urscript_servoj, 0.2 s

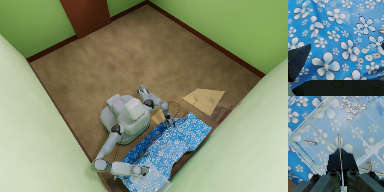R joints -115 -33 62 112 88 -38 -11, 444 -213 123, 21 27 -94, 78 -62 0, 3. L joints 121 -72 -71 -135 -26 29 34, 295 320 108, 77 -26 -59, -29 -96 4, 101. Camera 440 -253 1860, -36 31 -88, 66 76 0
servoj([-2.0138, -0.5779, 1.0889, 1.9537, 1.5378, -0.6681, -0.1877]) # right
rq_move(248) # right
servoj([2.1174, -1.2488, -1.2350, -2.3497, -0.4507, 0.5110, 0.5847]) # left
rq_move(0) # left

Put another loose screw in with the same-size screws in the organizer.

servoj([-1.9530, -0.5758, 0.9881, 1.8660, 1.3928, -0.5951, -0.3767]) # right
rq_move(252) # right
